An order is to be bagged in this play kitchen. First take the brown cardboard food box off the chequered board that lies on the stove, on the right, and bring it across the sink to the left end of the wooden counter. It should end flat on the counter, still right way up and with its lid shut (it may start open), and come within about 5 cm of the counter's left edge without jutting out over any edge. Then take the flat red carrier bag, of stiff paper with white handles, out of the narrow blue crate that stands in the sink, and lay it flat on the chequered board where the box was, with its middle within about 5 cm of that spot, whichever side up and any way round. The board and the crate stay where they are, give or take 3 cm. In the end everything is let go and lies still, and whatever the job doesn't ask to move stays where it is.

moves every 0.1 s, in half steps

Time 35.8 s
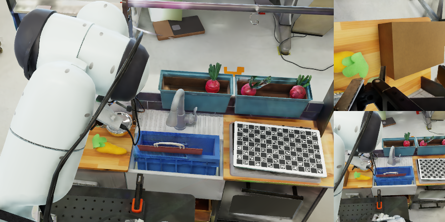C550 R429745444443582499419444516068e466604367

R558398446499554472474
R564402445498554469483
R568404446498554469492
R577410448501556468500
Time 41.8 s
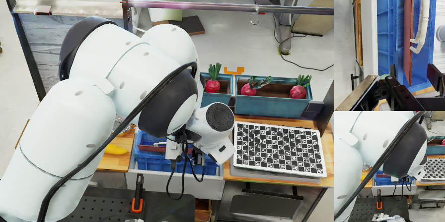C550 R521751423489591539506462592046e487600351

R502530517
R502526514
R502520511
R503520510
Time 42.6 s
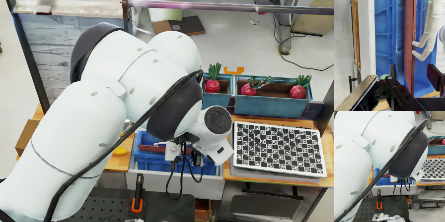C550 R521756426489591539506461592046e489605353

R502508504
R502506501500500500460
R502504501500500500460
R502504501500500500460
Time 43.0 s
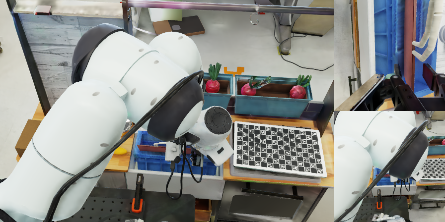C550 R521757426489591539506461592034e489605354

R502504501500500500465
R500502500500500500474
R500502500500500500483
R500500500500500500492
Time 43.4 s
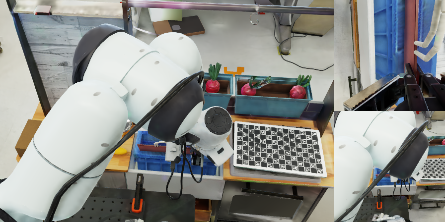C550 R521757426489591539506461592004e490606354

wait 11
R503474492
R505450484
R505418476
R501392468
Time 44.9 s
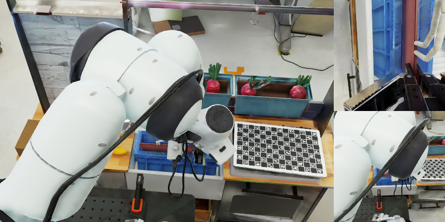C550 R524753427490591540506460592004e488603352

R489362462
R476344455
R467334448494498505496
R461330446494500505496
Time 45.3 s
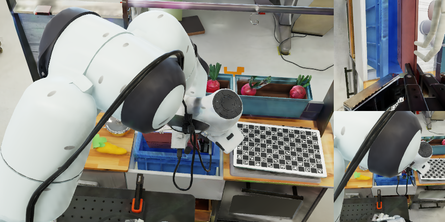C550 R526734425491590542505458591004e481591345

R458374449494500505496
R457378448494502505496
R458378446492500507496
R465408454491500506496
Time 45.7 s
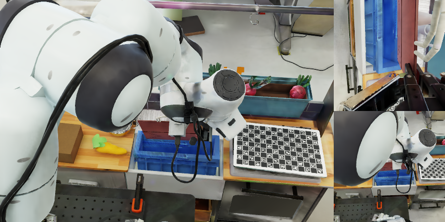C550 R524717422491590542504458591004e471580337

R469436462494502505496
R470466467494502505496
R470490470492502507496
R475498474492502507496
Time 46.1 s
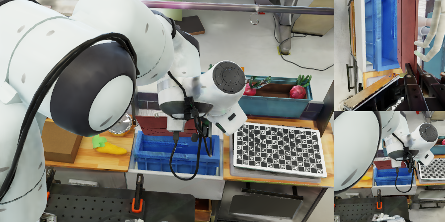C550 R523711420490590542504459591004e467576333

R477496478492502507496
R483492482495502504496
R487488490
R492490494
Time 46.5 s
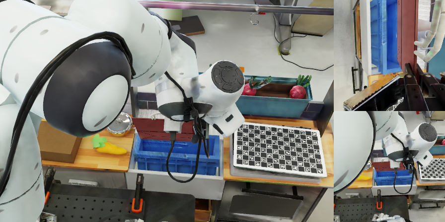C550 R521712418489591539506461592004e465576332

R497494498
hold
hold
R503504502
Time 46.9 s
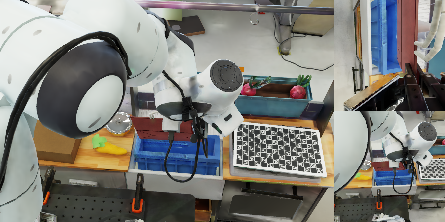C550 R520710417489591539506461592004e464575331

R503504502
R503504502
R503504502
R503504502
R503504502
R503504502
R503504502
R532502501
R563500500503498500496
R590496497
R577498500
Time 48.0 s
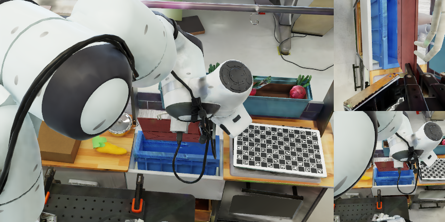C550 R526710416489591539507461592004e467576332

R584498501504494501496
R586498502504492501496
R596498505506490499496
R578498506506492499496
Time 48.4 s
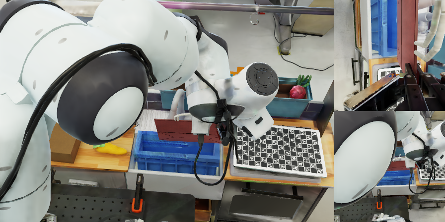C550 R538709414489591540506460592004e472578333

R581500506506492499496
R584500505506492499496
R595498506506492499496
R577500508506492499496
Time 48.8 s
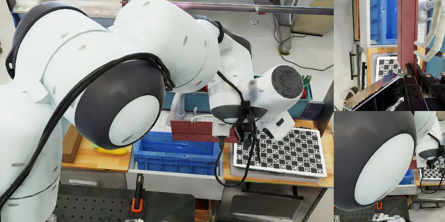C550 R549709413488590541504459591004e477582334

R581506506506492499496
R586510505506492499496
R596514505507490500496
R578512506506492499496
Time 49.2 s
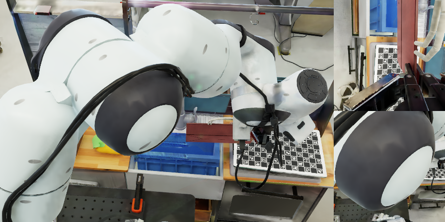C550 R560710412488590542503458591004e483586335

R581520506514492501496
R584526505522490501496
R590530507529490502496
R596538509537492500496
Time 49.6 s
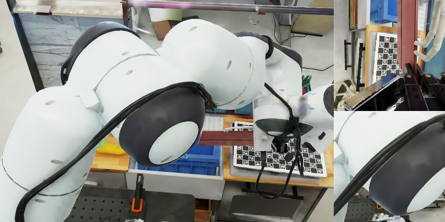C550 R569713410486588545500454589004e490591335

R597544510542494501496
R596548515544494501496
R573534520534496501496
R573534522536496499496
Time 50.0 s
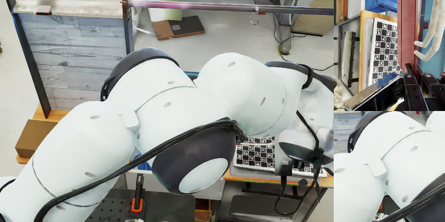C550 R582721407483579558499441580004e502602332

R576534525538496499496
R585538524544494498496
R570530520537496498496
R578536516537498498496
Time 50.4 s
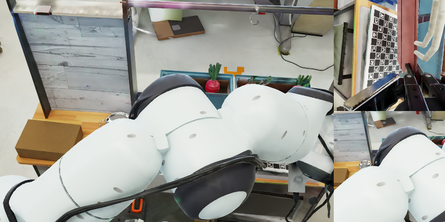C550 R590727406481571568498431572004e510613328

R582538517540498497496
R591540518544498498496
R576530519537498498496
R575540516540500497496
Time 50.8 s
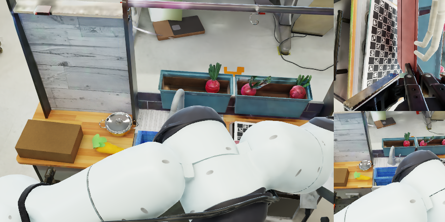C550 R598734405478561576497422562004e517628325

R574548518545500496496
R566542522542502497496
R560550520544514495496
R554552521546528492496
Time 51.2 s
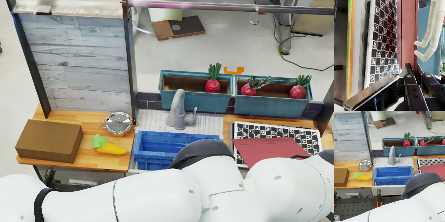C550 R604742405479549584499414550004e521645321

R543552522546536492496
R536550519542538491496
R529540514533534492496
R525530514526528492496
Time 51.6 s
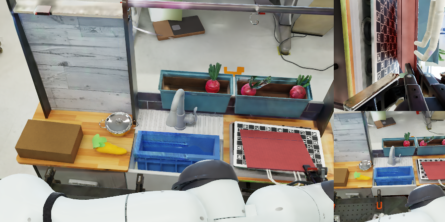C550 R606752407492534594504406535004e521655318

R522522511523524492496
R522516511518522493496
R521514508515520494496
R521512506512516494496
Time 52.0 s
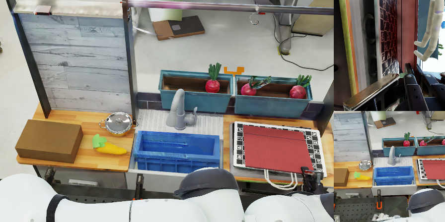C550 R606755408498528596505404528004e521660316

R522514504512512494496
R523516502509512494496
R523518502509510494496
R520514503509510494496
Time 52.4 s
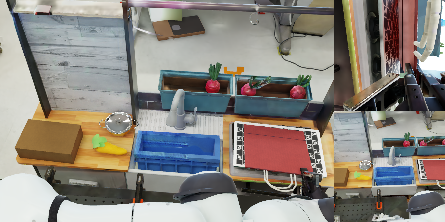C550 R606758408499526597505404526004e521662316

R519510502509508494496
R518504503509508494496
R518500503506508495496
R518498503506508495496
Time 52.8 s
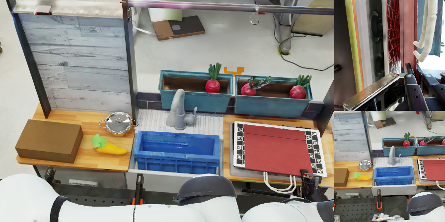C550 R607759408500525597505403525004e520665316

R518498503506508495496
R515498504505506496496
R510498503504506498496
R509498502
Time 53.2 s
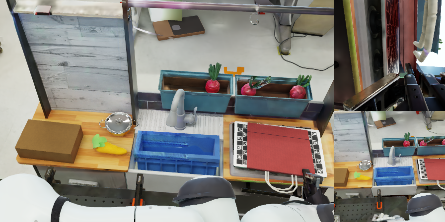C550 R608759408503522597504403522004e520666316

R504498501
hold
hold
hold
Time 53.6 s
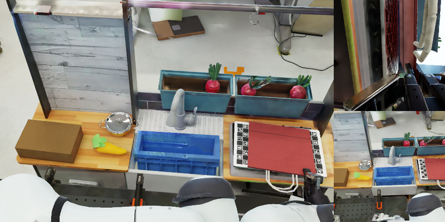C550 R609759408504522597504403522004e520666316

hold
hold
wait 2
R497500500500498500536
R497500500500498500536
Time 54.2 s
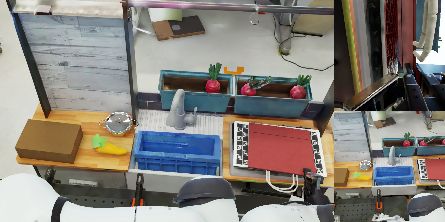C550 R609759408504522597504403522010e520666316

R497500500500498500534
R497500500500498500525
R497500500500498500517
R497500500500498500509
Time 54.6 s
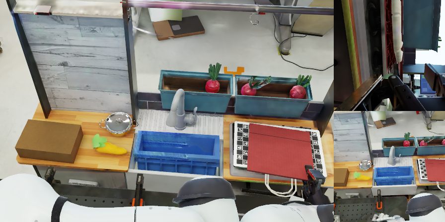C550 R609759408504522597504403522039e520666316

hold
hold
hold
hold
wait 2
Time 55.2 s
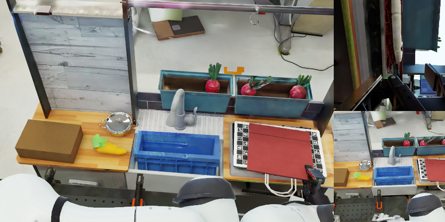C550 R609758408504522598504402522039e520666316

hold
R498502496484498498500
R499504494470498497500
R499506492455498496500
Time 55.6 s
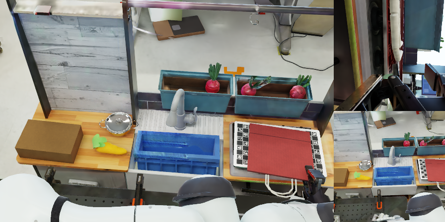C550 R610759408504526596502404526039e520665317

R493504490447498498500
R488500483442498501500
R485500474439500504500
R484500458454500505500
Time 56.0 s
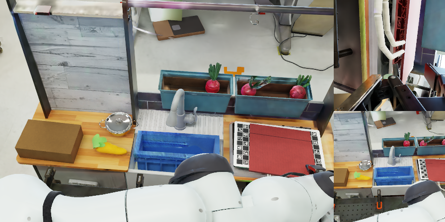C550 R610760408503548588499412548039e521655322

R482498447468502506500
R482498437481502506500
R483502430488504506500
R482482427491504506500
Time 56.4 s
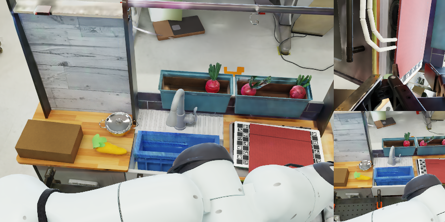C550 R610760402503555584500416555039e521648322

R484460428494502505500
R482430424493500502500
R479408422
R476424439
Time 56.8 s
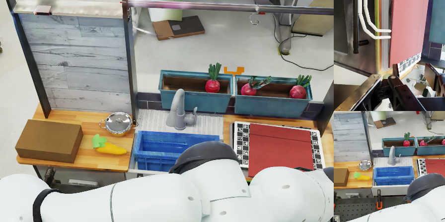C550 R612752393504556583501417556039e521640318

R470448457
R466474475
R466494485
R471500488
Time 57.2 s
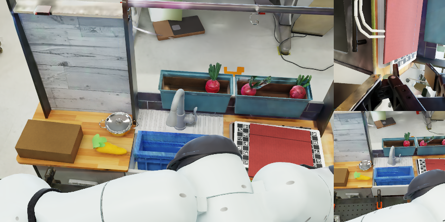C550 R610748390503556583501417556039e521634316

R478498489
R486494489
R492492491
R496494495
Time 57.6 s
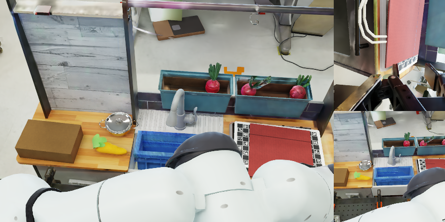C550 R608748389502557582501418557039e520631316

hold
hold
R504506501
R506506499
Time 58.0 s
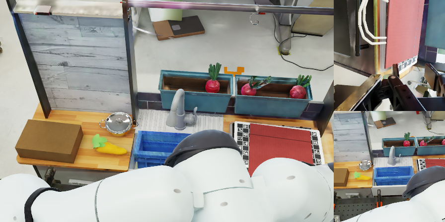C550 R607747389502558582501418558039e520630316

R506504502
R506504502
R506504502
R505504504
R505502504
R505502504
R505502504
R505502504
R505502504
R505502504
R505502504
R505500504
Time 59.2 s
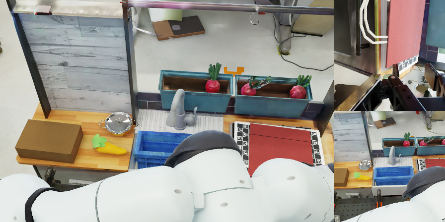C550 R607748389503558582501418558039e520631316

hold
hold
hold
hold
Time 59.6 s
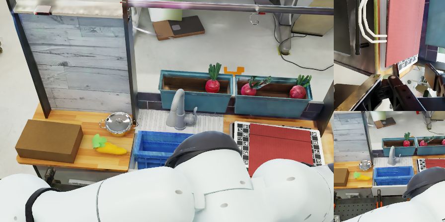C550 R608748389503557582501418557039e520631316

done
